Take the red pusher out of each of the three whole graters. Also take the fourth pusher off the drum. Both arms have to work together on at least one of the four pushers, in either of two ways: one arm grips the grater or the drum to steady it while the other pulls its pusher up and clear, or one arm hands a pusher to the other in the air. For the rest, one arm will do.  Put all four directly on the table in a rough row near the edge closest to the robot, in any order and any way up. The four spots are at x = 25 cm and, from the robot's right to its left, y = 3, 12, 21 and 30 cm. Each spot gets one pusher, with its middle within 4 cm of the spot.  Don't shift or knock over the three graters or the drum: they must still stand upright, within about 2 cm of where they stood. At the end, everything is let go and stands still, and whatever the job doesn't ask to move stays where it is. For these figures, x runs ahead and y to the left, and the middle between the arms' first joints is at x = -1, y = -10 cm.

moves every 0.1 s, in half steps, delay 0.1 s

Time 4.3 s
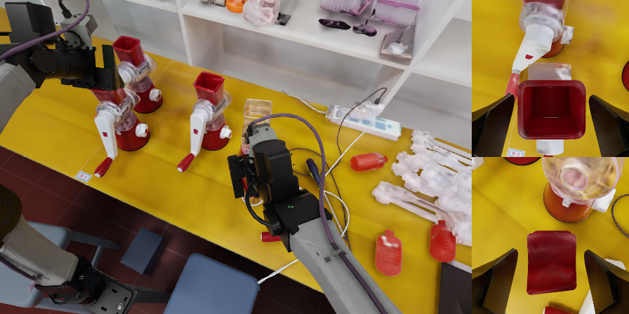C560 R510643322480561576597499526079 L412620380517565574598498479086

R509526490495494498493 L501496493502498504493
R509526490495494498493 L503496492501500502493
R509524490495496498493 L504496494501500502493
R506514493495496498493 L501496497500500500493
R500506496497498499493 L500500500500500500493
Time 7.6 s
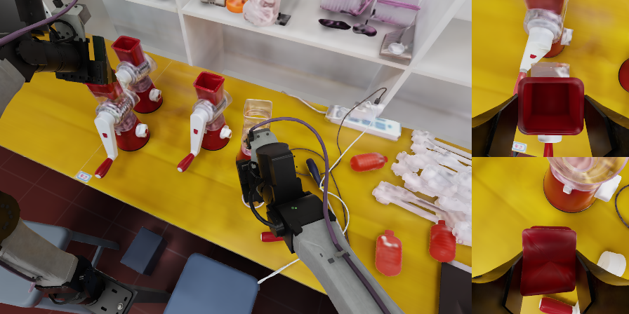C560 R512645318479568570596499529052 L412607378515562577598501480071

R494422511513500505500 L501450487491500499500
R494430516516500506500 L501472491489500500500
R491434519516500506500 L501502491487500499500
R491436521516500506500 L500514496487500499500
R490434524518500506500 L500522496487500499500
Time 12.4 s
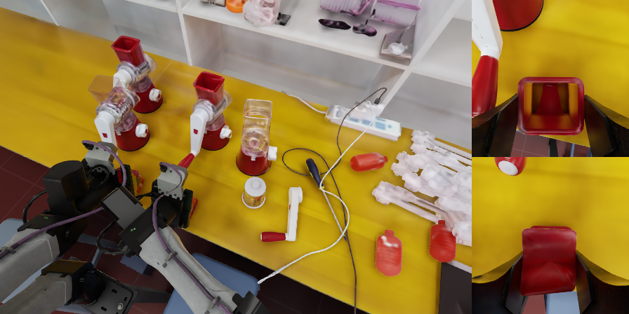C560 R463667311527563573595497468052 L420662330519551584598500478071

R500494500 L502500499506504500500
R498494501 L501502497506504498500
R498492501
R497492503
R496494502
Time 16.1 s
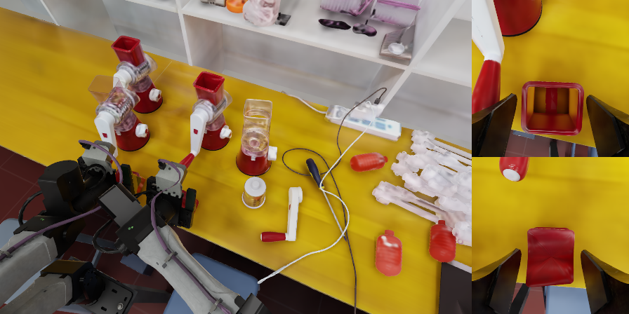C560 R461657312525561575595501468072 L420657331520549585597500477081

R509456496502496499500 L503408503491504499500
R539436475514478496515 L505378526497506499506
R561392459530460500515 L503362544501508497506
R576344444548440510509 L501366569505510496500
R559306454563426521500 L502376588505514496500
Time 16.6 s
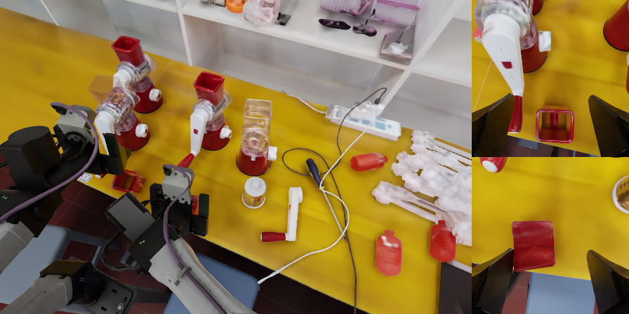C560 R473654302521560577597493479086 L420631339520542589597501477086

R547318458565420520500 L503402605506516498500
R546340459562416513500 L507410619507516497500
R532348463560416507500 L506418632512516497500
R523342462557416506500 L505424646514516498500
R492338482551430507500 L503442657516516497500
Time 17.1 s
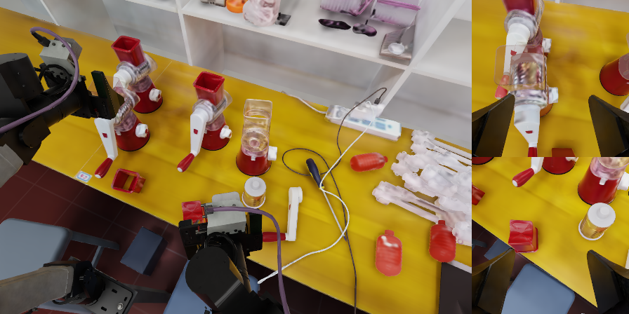C560 R491625289479534592598502522086 L419611365525536590597499474086

R472346496542442506500 L504454663518516497500
R457386505528460504500 L503472666519516499500
R455406512517474504500 L503484666518516497500
R467436510510484502500 L501496656514512498500
R475470508504488500500 L501504645511510500500
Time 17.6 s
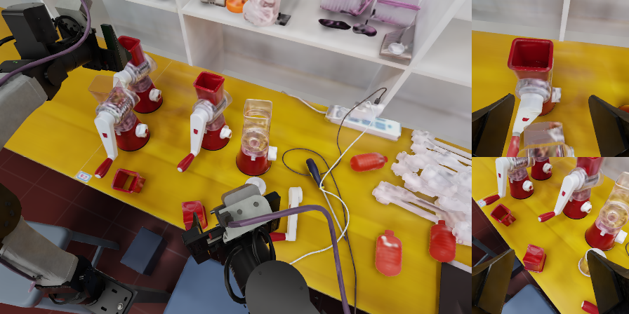C560 R491601288457514589590500543086 L419607399530529591595499469086

R481496506501490497500 L501502606509508501500
R481500506501490497500 L501500575506508500500
R483498505501492497500 L504504535502508499500
R483496505502492499500 L503504518500508500500
R484494504502492499500 L504514505496506500500
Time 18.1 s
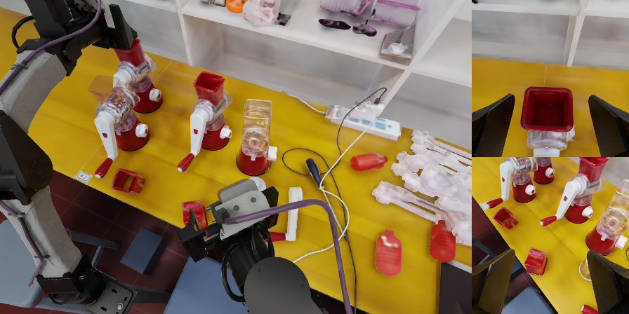C560 R489600289456514588589499545086 L419606417531522592595501468086

R490488502503494501500 L503516503496506500500
R494484502 L502518504494506500500
R499490503 L502518504494506500500
R502496504 L502518504494506500500
R503500503 L500518500496504500500
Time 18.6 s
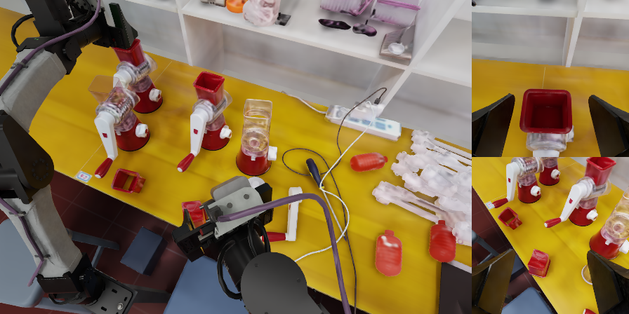C560 R488599289453513587588499548086 L419606418533523592594501466086

L500514500
L500506500
L500504500
L498504501
L498504501
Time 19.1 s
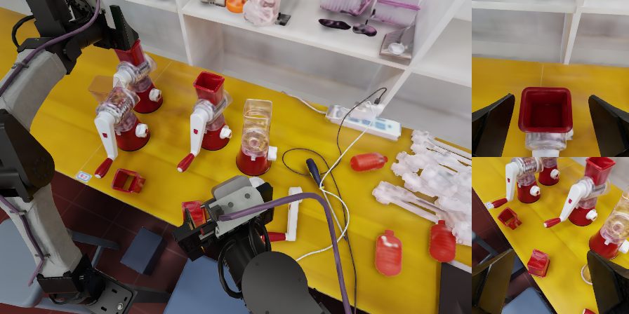C560 R488599289453513587588499548086 L419607418534524591594500465086

L498504501
L498504501
L500504500
L500504500
L500504500
L500504500
R497514503495504498500 L495508513504500500500
R496530506488508497500 L491510525513502499500
R486566513475516493500 L490528524511502500500
R478596516465522489500 L494538516510502498500
R466632517452526483500 L499538507506502500500
R461656515443528478500 L504530505506502500500
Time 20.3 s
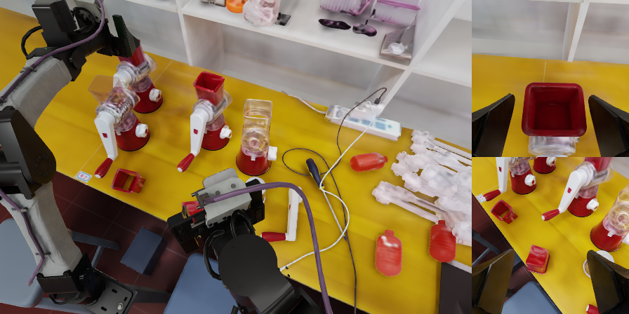C560 R485608293458524588590500543086 L417615420534524591594499465086

R461662515440532477500 L504508505508502499500
R462660512440532477500 L504494505509502501500
R465642510450528480500 L504484505509502501500
R469626509458524483500 L502482506508500499500
R483594501473518488500 L504484505506500500500
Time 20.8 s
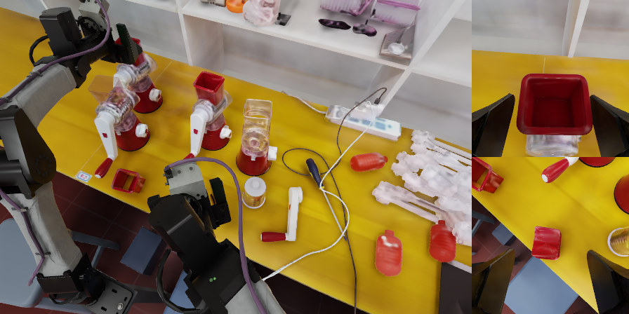C560 R473636300474555579595501531086 L417620419535524591593499464086

R489566494485512491500 L504486505506500500500
R501538487492508492500 L503488503506500500495
R501518487495506493500 L503492503504500498495
R503514488498506494500 L503496501502500499493
R504514490497506493500 L502496499500500500493
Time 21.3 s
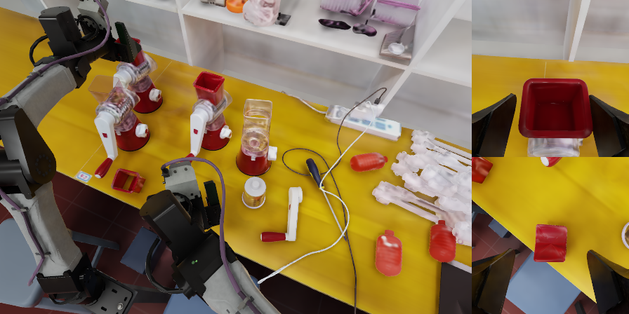C560 R470645301478562576596500527086 L417618420535521591593501464081

R503514488497506493500 L502498499500500500493
R503514488495506493500 L500498500500500500493
R503514488496504495500 L498500501500498500493
R508512492496504495500 L496498500500498500493
R507508497 L494498500500498500493
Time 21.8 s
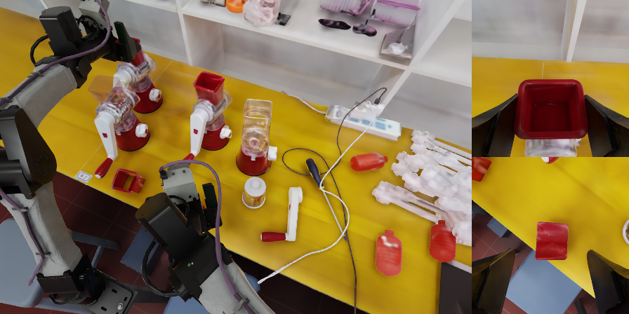C560 R470646300481562576597499525086 L419618420536521591593500463071

R506508498 L496498500500498500495
R502504499 L496498500500498500495
L496498500500498500506
hold
hold
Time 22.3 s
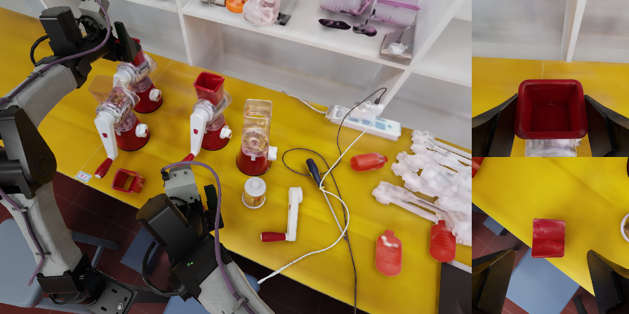C560 R471647299483564575597498524086 L419618420536521591593500463071

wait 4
R493510505503500503495 L498492496497498499500
R489518509504500505495 L499484492496498500500
R485548517504502505495 L497460488493498499500
R487578521 L498436486493498499500
R493592518 L499406483
R500594515 L501382482
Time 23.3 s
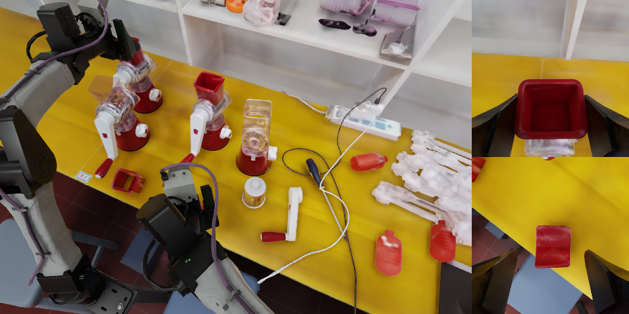C560 R469653301482563576597499524080 L418616419536525590593499464071

R504572514501502502500 L502384484506502500500
R504552514503502501500 L503398486509502501500
R504530509 L505436487507504501500
R507520506 L503462488
R508516503501500502495 L506474489
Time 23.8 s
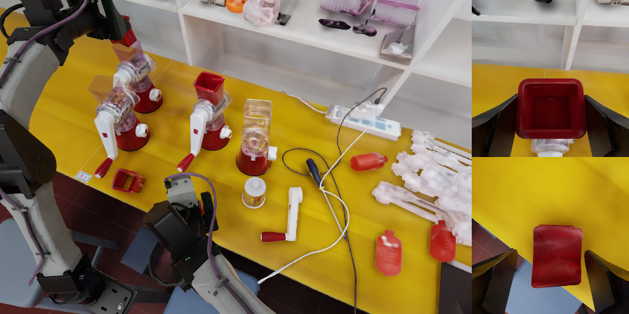C560 R468665303483563575597498524080 L417601419534522591594500465071

R510516502500500500495 L507472491
R511518500500500500493 L507470491
R511516500499500498493 L508470492
R510510502500500500493 L506468493
R504502505500500500493 L506468493504502500500
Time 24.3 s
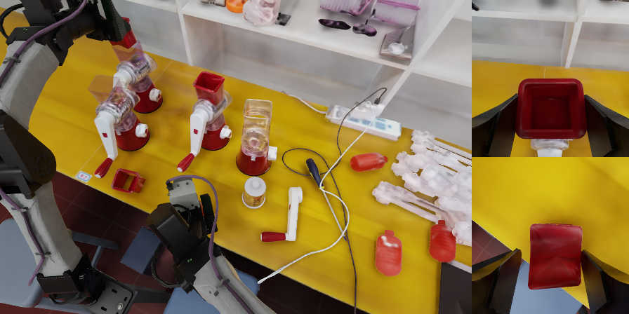C560 R468666302483563575597498524070 L417601418534523591594499465071

R501500502500500500493 L507474495
R499500498500498500493 L507484495
R497500499500498500493 L505492496
R497500499500498500493 L505494496
R498500496499498498493 L505494496
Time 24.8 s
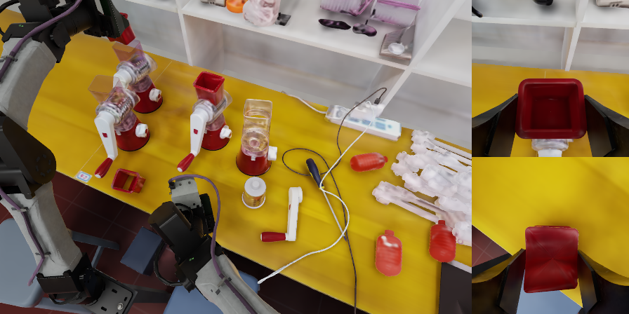C560 R469666303483563576597498523057 L417598418534522591594500465071

R498500496499498498493 L505494496
R498500496500500500493 L506492498
R499500498498500501493 L506492498
R499502498498500501495 L503494497
R499500498498500501495 L501494497
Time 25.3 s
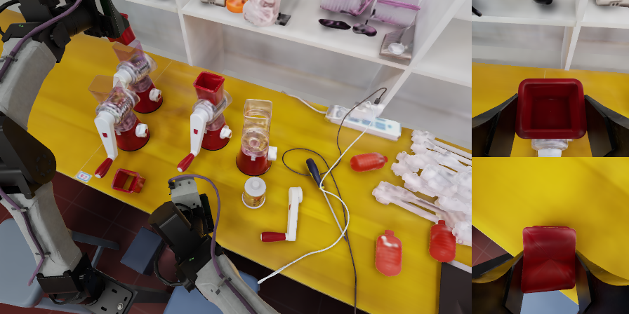C560 R469666303483563576597498523051 L417599418534522591594499465071

R498500496498500501506 L501494497
hold
hold
L499504503
L499504503
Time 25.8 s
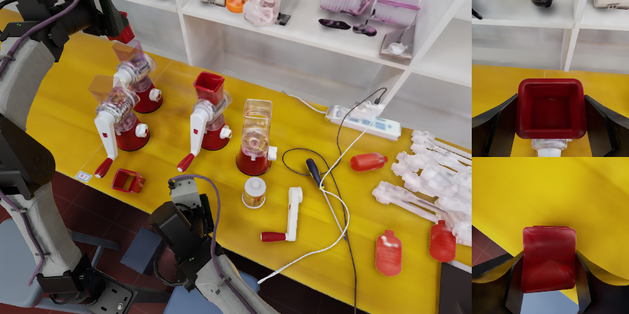C560 R469666303483563576597498523051 L417597417535522591593500464071

L499504503
L501504502
L501504502
L501504502
L499504503
L499504503
L499504503
hold
R504490498497508497504 L499504503
R508480499496518495500
R505478507498530494500
R499476518502542495500
R494486522506550493500
R495498519505552491500
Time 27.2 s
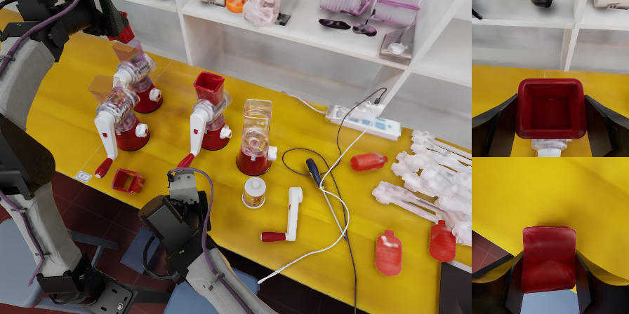C560 R468663304492566575599499511051 L418597417535522591593500464071

R501502517504554490500
R503500518506554489500
R503502518507548491500
R504506516509544490500
R507514512507532491500 L501504502
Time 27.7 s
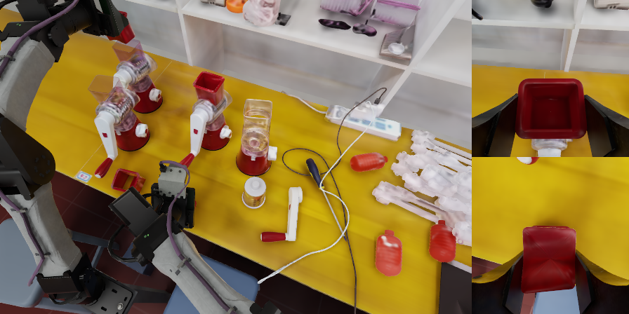C560 R462663309512566574599500484051 L418597417535521591593500464071

R505520511509524490500 L501504502
R511514506507516491500 L500504500
R509504507509510490500 L498504501
R510498504509506492500 L500504500
R509498507509506490500 L501504502
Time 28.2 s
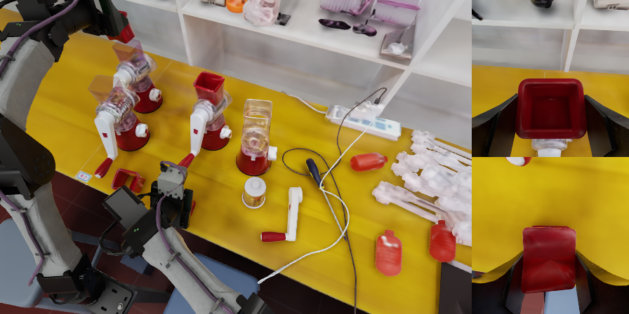C560 R461666310520566572597500474051 L418597417535521591593500464071

R509498507509506490500 L501504502
R509498507509504490500 L500504500
R509498505508504492536
R506496504507502495536 L500504500
R503500503505500496523 L498504501
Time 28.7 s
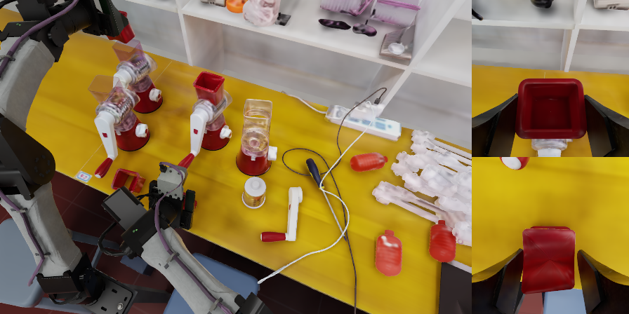C560 R462666310523564574596498472074 L418597417535521591593500464071

L498504501
R498504501
L501504502
L501504502
hold
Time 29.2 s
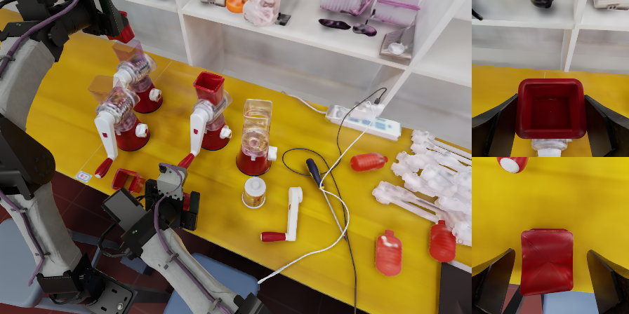C560 R462666311524562575596497471086 L418597417535521591593500464071

hold
hold
hold
hold
hold
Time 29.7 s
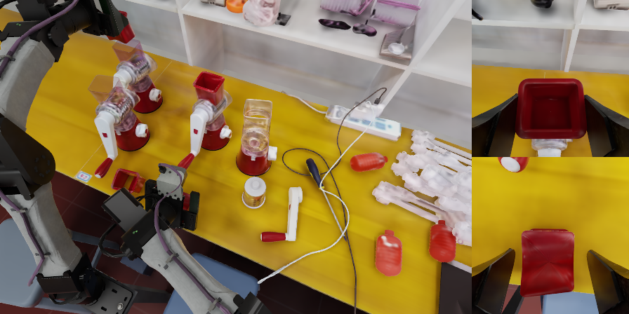C560 R462666311524562575596497472086 L418597417535521591593500464071

R496478502508498499500 L496492491500500500504
R493456505519496499500 L492480482
R492420506531494496500 L513476443499502498500
R489374509544492497500 L531472404498502496500
R480326515555486503500 L562468359488512488500
R477304518560482507500 L586438340488522477500
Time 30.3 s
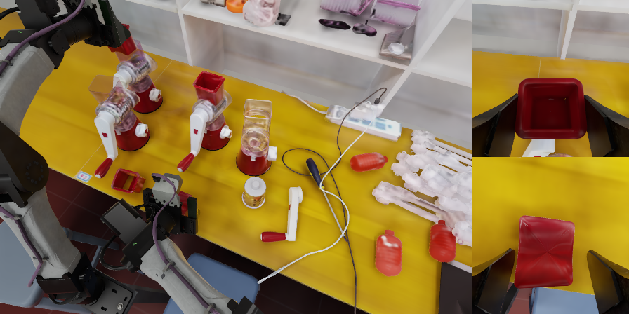C560 R462666308524554580597490477086 L419603410535529589593496464071

R493290505560468509500 L607434331483530466500
R509286492559456510500 L612460324470536460500
R540292470549444512500 L609488326459536459500
R546286461540432518500 L605504327453538457500
R558290452533426521500 L606508325452538457500
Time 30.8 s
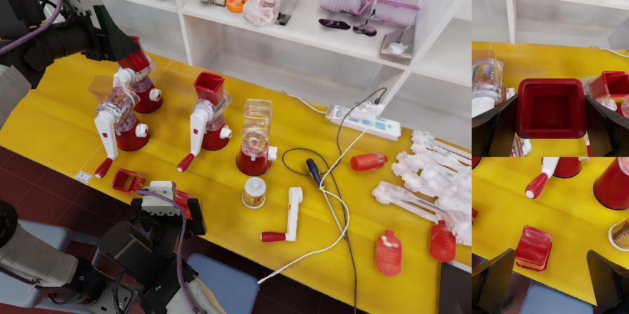C560 R469637300499532595599491504086 L438594379558530576581473448071

R568298450528426521500 L607502322452538457500
R567318448527430519500 L607494322453538457500
R560340442523432514500 L605492321453538457500
R540380455520446511500 L601494323453536457500
R526414465514458507500 L599494328452536457500
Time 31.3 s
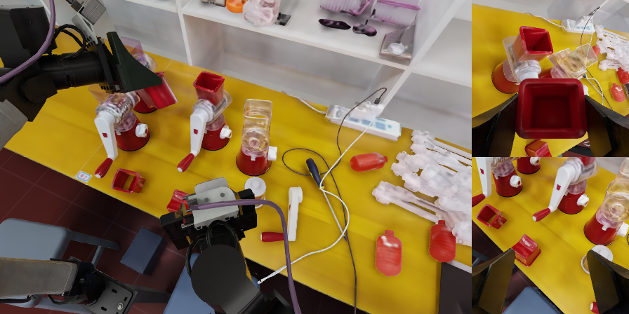C560 R488604292465515592594499535086 L459595349580530552558442443071

R504458474505470502500 L598492332453536457500
R494486481500478500500 L596486338458534457500
R491488484501484502500 L587488350463530464500
R495482489503488503500 L575486364470524469500
R498478490504492505500 L552486398481514480500
